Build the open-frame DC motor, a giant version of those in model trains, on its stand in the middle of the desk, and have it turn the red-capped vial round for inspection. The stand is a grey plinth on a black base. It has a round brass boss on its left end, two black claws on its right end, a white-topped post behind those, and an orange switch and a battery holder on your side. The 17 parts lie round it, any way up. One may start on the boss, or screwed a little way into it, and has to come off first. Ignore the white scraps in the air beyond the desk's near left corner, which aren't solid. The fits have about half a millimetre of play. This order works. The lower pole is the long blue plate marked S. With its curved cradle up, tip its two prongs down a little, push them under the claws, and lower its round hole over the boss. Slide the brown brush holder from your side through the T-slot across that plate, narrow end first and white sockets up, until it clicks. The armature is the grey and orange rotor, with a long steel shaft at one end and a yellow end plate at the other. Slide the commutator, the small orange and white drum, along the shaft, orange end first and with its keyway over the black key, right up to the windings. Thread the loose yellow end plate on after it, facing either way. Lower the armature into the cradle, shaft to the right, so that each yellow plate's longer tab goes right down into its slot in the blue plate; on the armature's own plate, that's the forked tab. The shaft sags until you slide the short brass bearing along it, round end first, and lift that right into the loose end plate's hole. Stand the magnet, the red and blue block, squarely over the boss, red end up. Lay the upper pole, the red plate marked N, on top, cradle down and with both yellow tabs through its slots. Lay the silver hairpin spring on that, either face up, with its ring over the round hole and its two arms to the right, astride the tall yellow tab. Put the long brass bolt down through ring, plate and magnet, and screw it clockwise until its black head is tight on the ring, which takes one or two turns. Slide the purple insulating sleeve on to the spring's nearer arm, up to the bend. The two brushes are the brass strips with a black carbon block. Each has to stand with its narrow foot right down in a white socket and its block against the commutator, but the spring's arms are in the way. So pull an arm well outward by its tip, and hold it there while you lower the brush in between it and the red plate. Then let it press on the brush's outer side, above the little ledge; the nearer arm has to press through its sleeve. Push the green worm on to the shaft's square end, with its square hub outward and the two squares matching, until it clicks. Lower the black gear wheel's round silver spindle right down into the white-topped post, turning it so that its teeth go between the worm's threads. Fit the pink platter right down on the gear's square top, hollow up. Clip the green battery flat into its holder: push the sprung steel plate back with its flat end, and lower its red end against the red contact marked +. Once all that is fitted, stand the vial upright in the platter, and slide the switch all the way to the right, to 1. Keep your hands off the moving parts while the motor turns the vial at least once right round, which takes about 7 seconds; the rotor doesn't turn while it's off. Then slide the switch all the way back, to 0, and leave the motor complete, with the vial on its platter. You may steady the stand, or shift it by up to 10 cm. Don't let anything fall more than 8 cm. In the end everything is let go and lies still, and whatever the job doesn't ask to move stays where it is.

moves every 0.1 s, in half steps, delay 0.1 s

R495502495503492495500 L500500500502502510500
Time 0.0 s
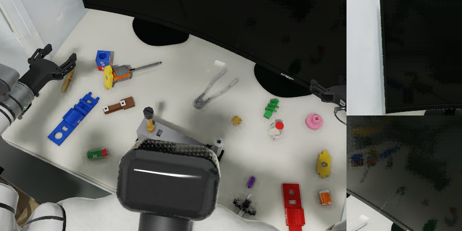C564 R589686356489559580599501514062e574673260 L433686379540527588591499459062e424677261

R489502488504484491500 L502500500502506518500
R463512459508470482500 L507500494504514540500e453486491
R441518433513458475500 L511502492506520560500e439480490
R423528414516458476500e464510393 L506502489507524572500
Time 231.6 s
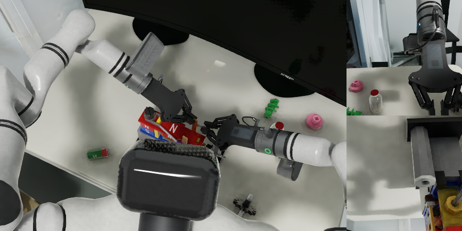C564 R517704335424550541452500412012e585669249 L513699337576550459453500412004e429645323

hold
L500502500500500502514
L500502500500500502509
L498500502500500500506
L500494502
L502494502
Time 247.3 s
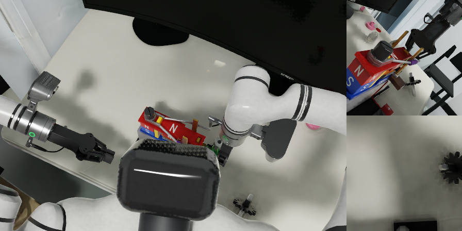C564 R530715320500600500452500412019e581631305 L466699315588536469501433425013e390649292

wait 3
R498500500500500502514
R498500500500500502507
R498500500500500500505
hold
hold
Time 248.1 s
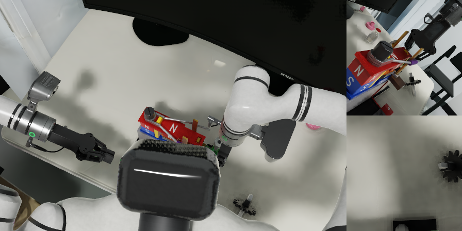C564 R529715320499600500453500412026e581630305 L466699315588536469501433425013e390649292

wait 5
R500484500
R500470500
R511456496497514505500
R522452487493528508500
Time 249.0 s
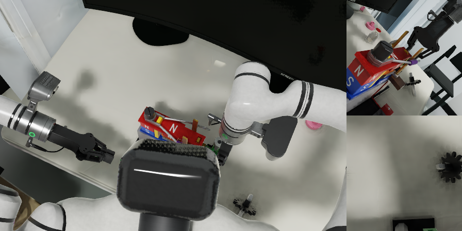C564 R529710319498600499449498414026e583629304 L466699315588536469501433425013e390649292

R536482478486550509500
R539512473478568513500
R543526471472574512500
R541530471469572510500
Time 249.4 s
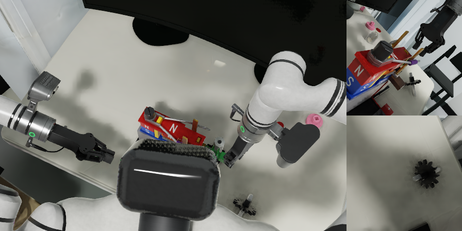C564 R537710314487598488418483445026e592630297 L466699315588536469501433425013e390649292

R541532471469572508500e538540445
R541534469467572507500e529540445
R537538464462570504500
R534540466460568502500
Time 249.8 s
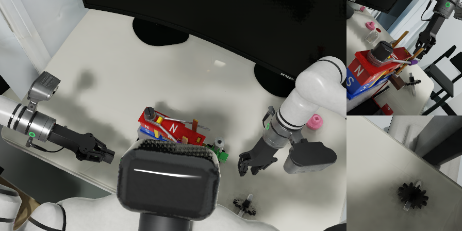C564 R545717308473593475404472499026e598637288 L466699315588536469501433425013e390649292

R528542470461562500500
R526544468463556498500
R511538475477532499500
R502534481492510502500
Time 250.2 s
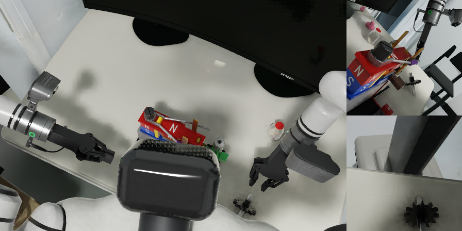C564 R551725303463586465411478540026e599642283 L466699315588536469501433425013e390649292

R496520493
R500508498
hold
hold
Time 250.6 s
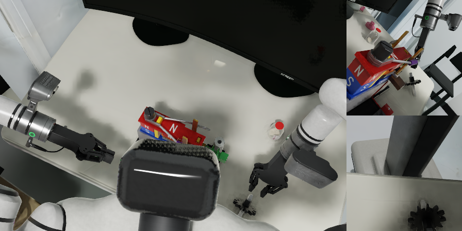C564 R551728301462586465412478541026e598644282 L466699315588536469501433425013e390649292

hold
R495512497
R490522492
R490520490
R492516493
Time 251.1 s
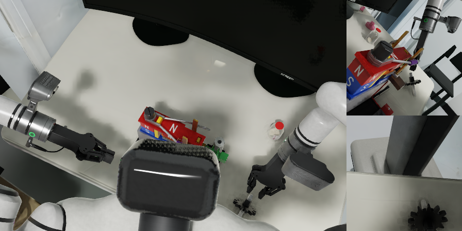C564 R549731301462586465412477541026e598645282 L466699315588536469501433425013e390649292

R494516493
R494514493
R497508495
R497508496
